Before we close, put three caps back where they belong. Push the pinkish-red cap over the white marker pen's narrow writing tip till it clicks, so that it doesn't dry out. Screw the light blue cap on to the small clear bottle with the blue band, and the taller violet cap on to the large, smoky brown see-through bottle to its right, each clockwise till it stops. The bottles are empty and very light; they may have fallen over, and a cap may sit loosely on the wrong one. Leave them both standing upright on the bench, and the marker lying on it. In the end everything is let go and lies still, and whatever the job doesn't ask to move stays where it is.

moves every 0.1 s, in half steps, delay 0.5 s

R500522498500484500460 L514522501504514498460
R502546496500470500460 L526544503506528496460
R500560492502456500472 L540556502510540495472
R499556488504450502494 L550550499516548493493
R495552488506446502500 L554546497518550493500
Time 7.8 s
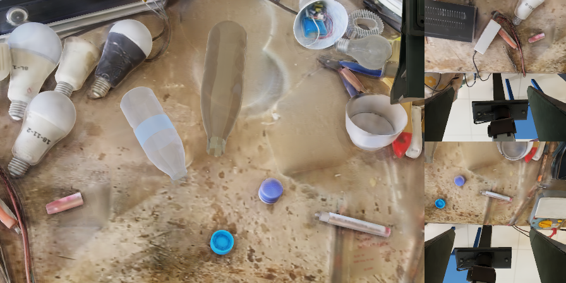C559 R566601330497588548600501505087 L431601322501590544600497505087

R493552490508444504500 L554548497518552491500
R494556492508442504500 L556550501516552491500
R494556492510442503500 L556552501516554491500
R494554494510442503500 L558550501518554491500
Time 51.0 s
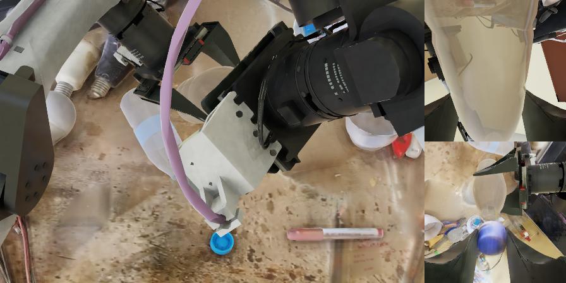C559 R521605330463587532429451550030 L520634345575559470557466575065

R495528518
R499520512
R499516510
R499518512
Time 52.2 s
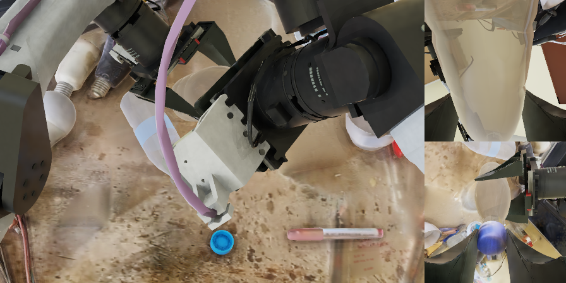C559 R519612333462587531429451551030 L519635346575560471557466575065

R496506498 L504498500
R496506498
R496506498
R496506498
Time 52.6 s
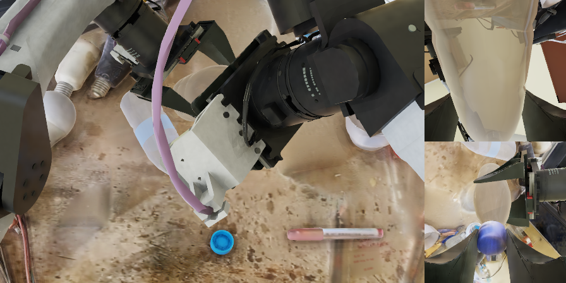C559 R519613334462587531429451551030 L519635346575560471557466575065

R496506498
R498506498
R498504498 L504498500
R498504498 L504498500
R498504498 L504498500
R498504498 L504498500
L504498500
L504498500
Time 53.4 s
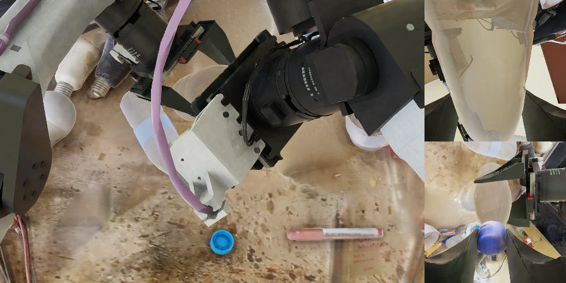C559 R519613334462587531429451551030 L519635346574560471557466575065

hold
hold
hold
hold
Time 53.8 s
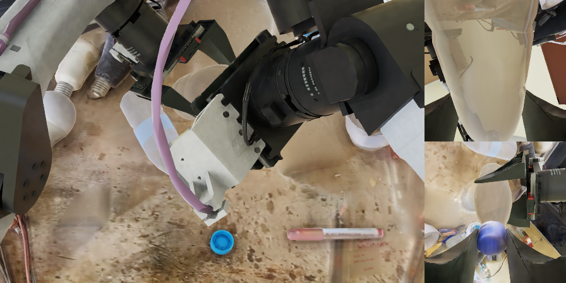C559 R519613334462587531429451551030 L519635346574561471557466575065

hold
hold
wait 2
R496504502494514508504
R496506504491528517500
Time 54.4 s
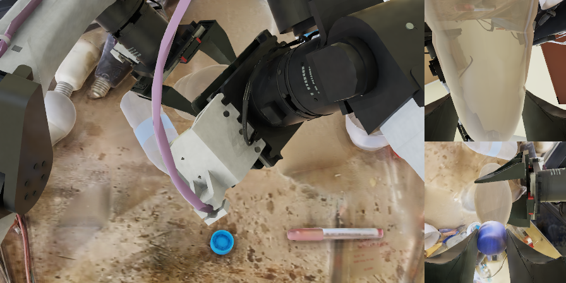C559 R519613334462587531429452551031 L519635346574560471557466575065

R494504504487540525500 L502496500
R494502504488546529500 L500492498
R494500504486548533500 L500490498
R494500502486550533500 L500490496
R494500502484550533500 L500490496
R494500502484550533500 L500490496
R496500502484550533500 L500490496
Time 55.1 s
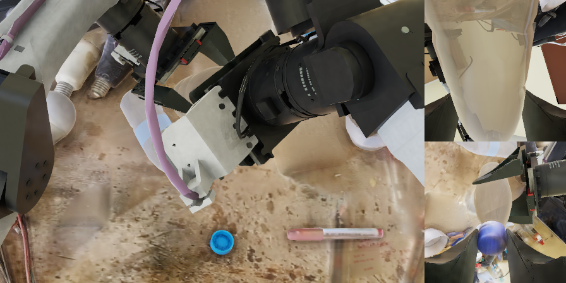C559 R519614335460585534442448563031 L519636346574560471557466575065

R496500502484550533500 L500490496
R496500502484552533500 L502490496
R498500502482552533500 L502490496
R498500504482552535500 L502490496
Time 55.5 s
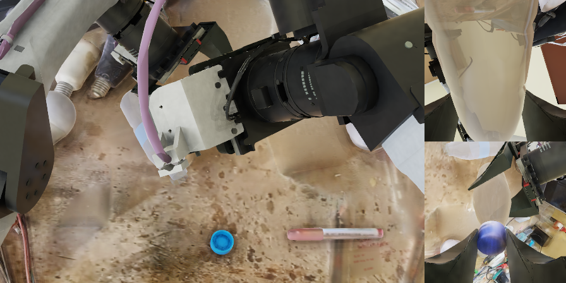C559 R519614336456581539466445576031 L519636346574560471557466575065

R498500504484552535500 L502490496
R498500504484554533500 L502492496
R500500504484554533500 L502492496
R500500504484554533500 L502492496
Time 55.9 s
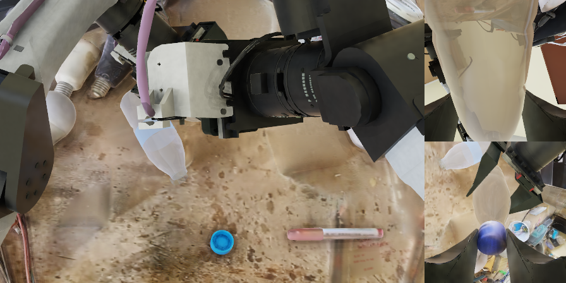C559 R518613336454576545493446584031 L519636347574560471556466575065

R500498504484554533500 L502490498
R500498504484554533500 L502490498
R502500504486554533500 L502492498
R502500504486554533500 L500492498
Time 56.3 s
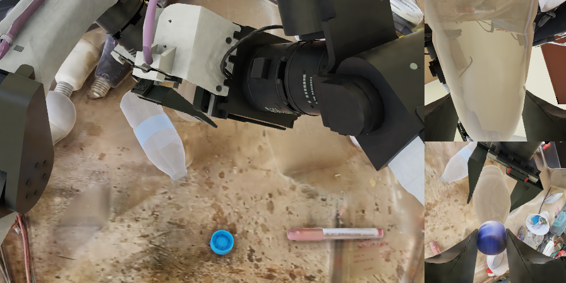C559 R518613337454572551521453586031 L519636346574560471557466575065

R502500504486554531500 L500492498
R502502504486554531500 L500496498
R504504506486556531500
R506504504486556531500
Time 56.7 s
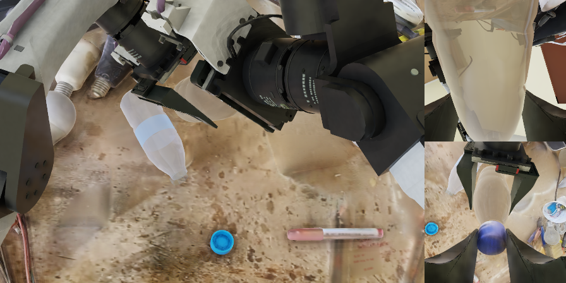C559 R519612337456569558551465579031 L519636346575560471556466575065

R506502504486556531500
R506502504486556529500
R506502504488556531500
R506502504488556531500 L498504502
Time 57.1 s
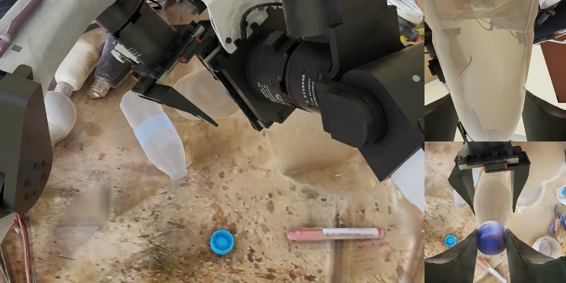C559 R519612338460566563570478568031 L519635346575560471556465575065

R506502504488556531500 L496504502
R506502504486556531500 L496504502
R506504504486556531500 L496504502
R506502504486556531500 L498504502
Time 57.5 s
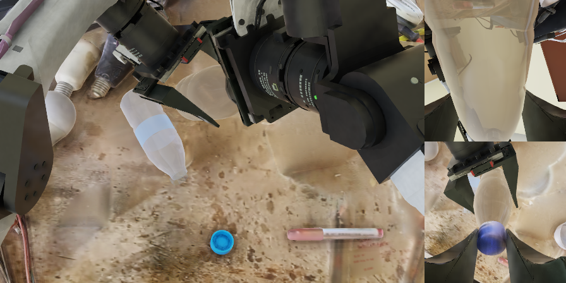C559 R520612338467565568588495547031 L519634346575559471556465575065

R506502504488558531500 L498504504
R506502502488558531500 L498502504
R506500504488558531500
R506500502488556531500
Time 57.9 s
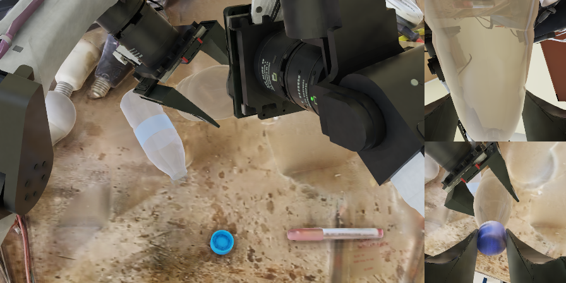C559 R520612339473565571596509528031 L519634346575559471556466575065

R504498502488556529500
R504498502488556529500
R504496504490556531500
R504496504490556531500
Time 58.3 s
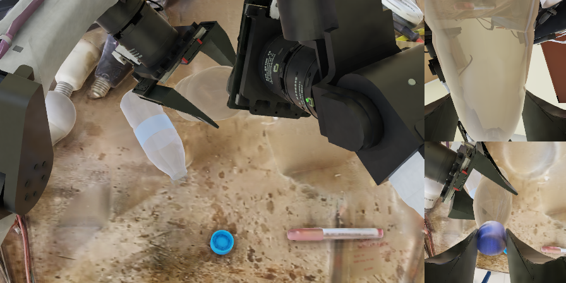C559 R521613339481566572597525503031 L519635346575560471557466575065

R504496504490554531500
R502496504490554531500
R502498504490556531500
R500498504490556531500
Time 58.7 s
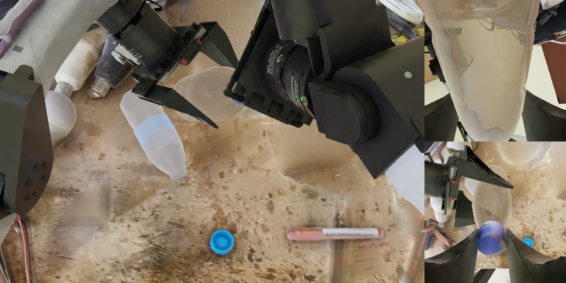C559 R522613338489569571590538477031 L519635346574560471557466575065

R502498504490558531500
R502498504492560533500
R504498506492562534504
R508490502495550524500
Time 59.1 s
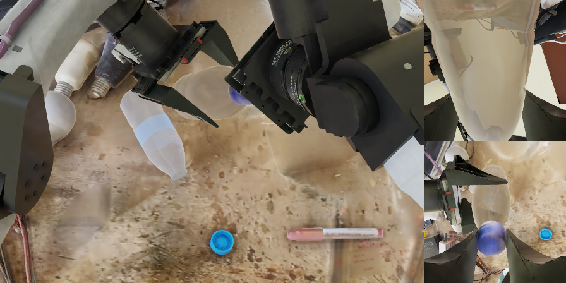C559 R522613338495572569576547455031 L519634346574560471557466575065

R510482499499536516500 L500504502
R512476497500524506500 L498506500
R514470495502516502500 L496508502
R512474497504512500500 L494512502
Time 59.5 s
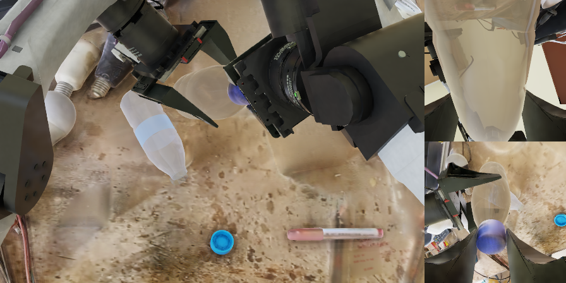C559 R521614337499577564554554436032 L519634346575560471557465574065

R510478499506508498500 L492514502500498506490
R510478501506508498500 L492516502500498508490
R510478501506506498500 L492516500498498508490
R508478502506506498500 L492516500498498508490
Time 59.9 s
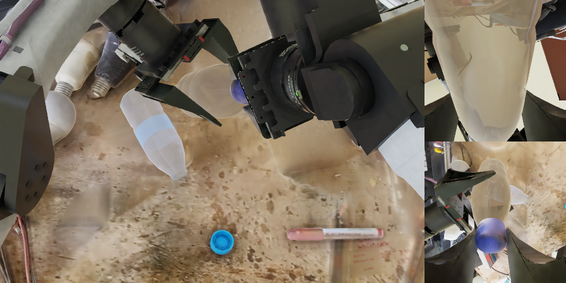C559 R522613336501579561545554429031 L521633345576558470556464574065

R508478502508506498500 L492514502498500508490
R508478502508506498500 L492514502500500508490
R508478502508504500500 L492514504502500508490
R506480502508502500500 L492514504502500508490
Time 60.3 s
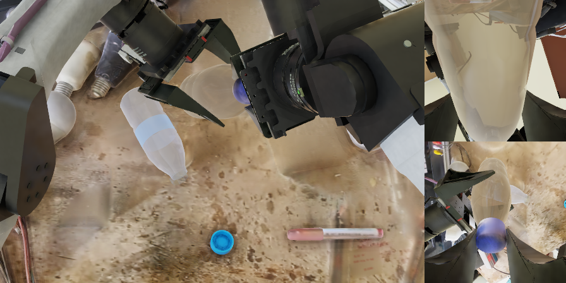C559 R522613336502579561544554428031 L521633345576557470556464575065

R504482502506502500500 L490514505502500508490
R504482502506502500500 L490516505502500508490
R504484502506502502500 L492516506502500506490
R504488502 L492518506502500506490
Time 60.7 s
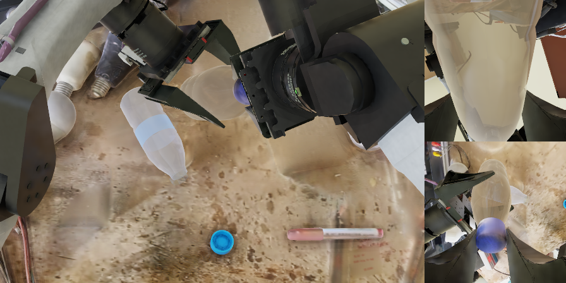C559 R522612336503579561544554428031 L521633345576557469556465575065

R504490500 L492518504502500506490
R506490500 L492518504502500506490
R504490500 L492518504
R504492500 L492516504
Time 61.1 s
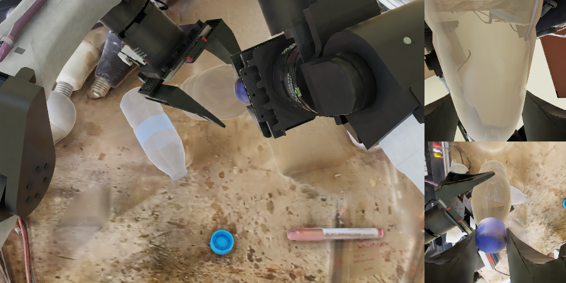C559 R522611336504579561543554428031 L521632344576557470556465575065

R504492500 L492516504
R504492500 L492516504
R504492500 L494516504
R504492500 L494516504
R504494500 L494518504
R504494500 L494518504
R504494500 L492518504
R504496500 L492520504
R502496500 L492522504
R502498502 L492522504
L492524504
L492524504
R502500502500500500490 L492524504500500506523
L492524504500500506523
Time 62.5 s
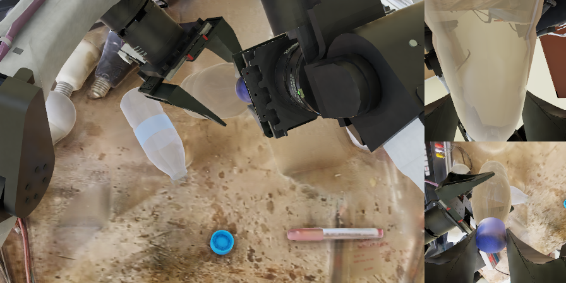C559 R523611336503578562543555428031 L521631344576557470556465575065

L492524504500502506520
R494516508 L505506490496506496500
R493530512492500494490 L521498483496508492500
R495528510492500494490 L521494485497508490500
R496520506494500496490 L517488487499506490500
R498510504 L515486489499506490500
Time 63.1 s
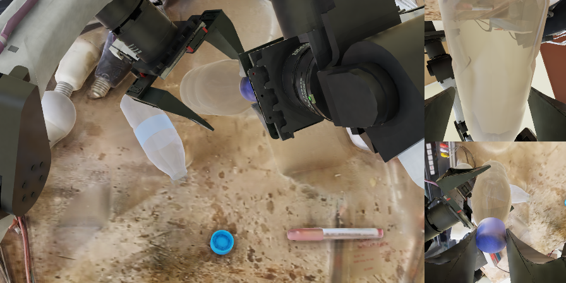C559 R524607334501576565542559431031 L517634347573563474555467576086

R500504500 L512490493500504494500
R500504500 L506494498
L502496502
L500496502
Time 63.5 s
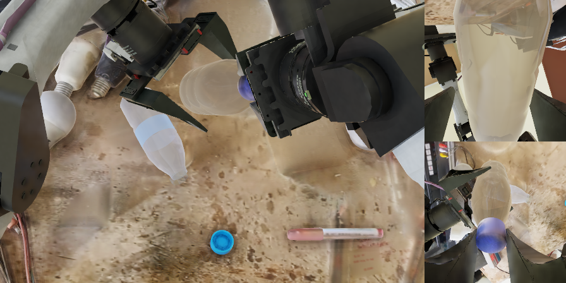C559 R523610335503578562543555429031 L518636347573562472556467576086

L500496502
R504504500492488492490 L476484503514498497500
R508504500483476483490 L452470505528500494500
R514500503479466479490 L434454502538500494500
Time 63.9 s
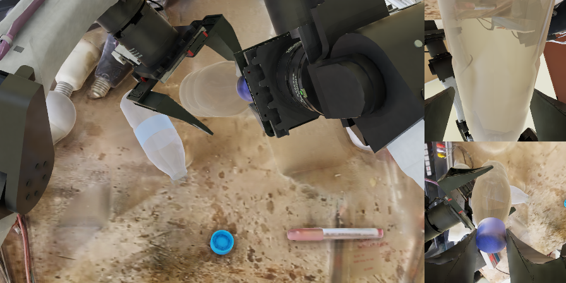C559 R523610335503578562543555429031 L519635346575560470557466575086

R518494507479458479490 L416428507550498491500
R530494506479456479490 L406422503551496489472
R538498506477454479490 L404432495545494489472
R542500506477454481490 L405456481525488489483
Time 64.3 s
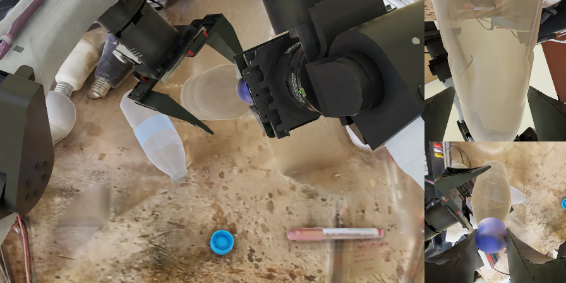C559 R524612335505581558548549427031 L519636345575560471557465574086

R546500507479454483490 L406472471507482486500
R538498506483460489490 L422478468497482486500
R544498508483460489490 L424474468495480482500
R555498509481460489490 L422472464495478480500
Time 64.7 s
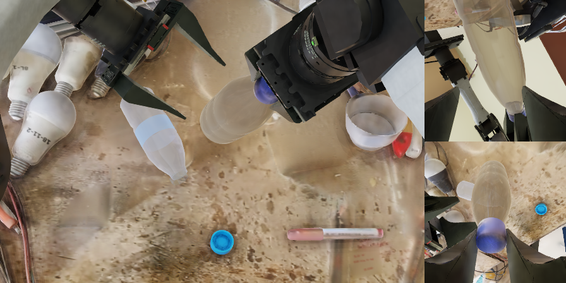C559 R530612336507588547565532431031 L506628347579559486553445565059

R553500511485464489490 L430470468497480482500
R547510509481466491490 L426470468497480482500
R536516506480470493490 L432472464495480482500
R534520506480474495490 L434474464495480482500
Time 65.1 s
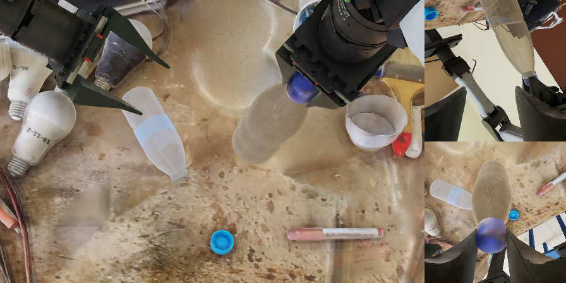C559 R540613338509593537579516441031 L491627343585553493541445573058

R520512505488482499490 L455476474501486488500
R506510502492486502490 L465476476503490490500
R498506500496492504490 L467478474502492492500
R496510500496494504490 L465480474502490492500
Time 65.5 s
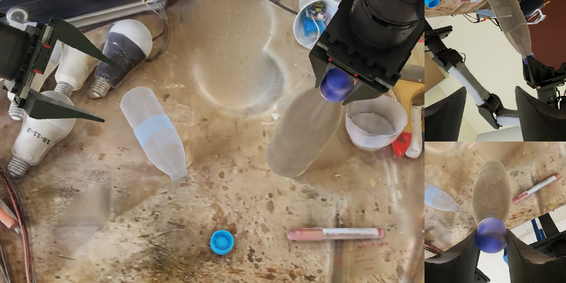C559 R549616340511595527587504450031 L480626339589545500527448581058

R496514500494496504490 L467482478504490494500
R496516498494496504490 L473482479504492496500
R496518498494498504490 L477482479504492496500
R496520498494498504490 L479484479504492496500
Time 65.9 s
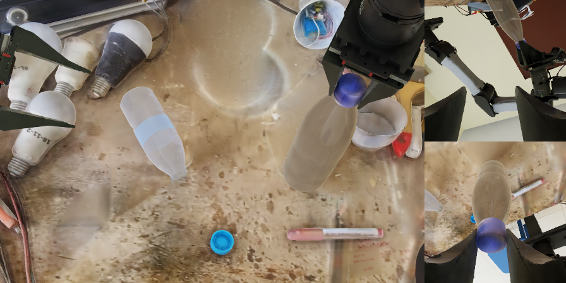C559 R551617340512596524589500455031 L474625337592540503519450584058

R496520498494498504490 L479484479502492496500
R496520496492498504490 L479482479502492496500
R496518496494498504490 L483482483504494498500
R496516496494498504490 L489484485504496500500
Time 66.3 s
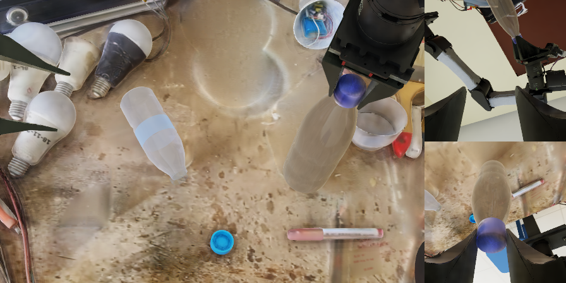C559 R551618340512596523590499456031 L470625336593537506515450586058

R496514496494498504490 L493486484
R496512496494498504490 L493486486
R496510496494498504490 L493486486
R496512496494498504490 L493486486
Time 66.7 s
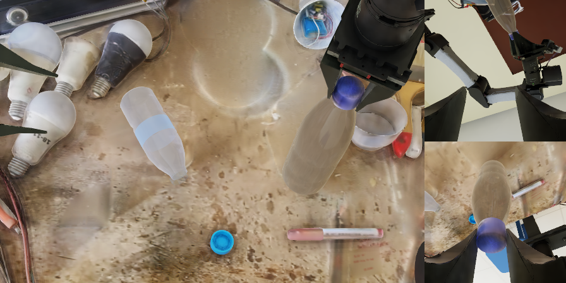C559 R551619340512597523590499456031 L468624335593535507512451587058

R496510496496498504490 L495488488
R498506498 L498492492
L500498496
hold
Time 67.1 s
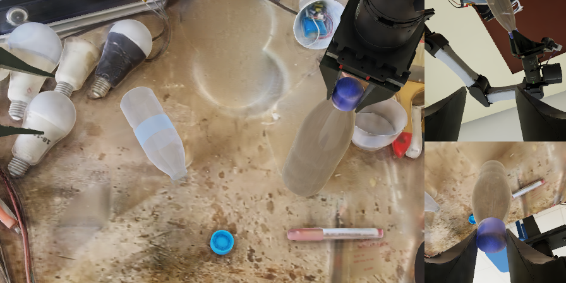C559 R551620340512597522590499456031 L467624334593535508512451586058

hold
hold
hold
hold
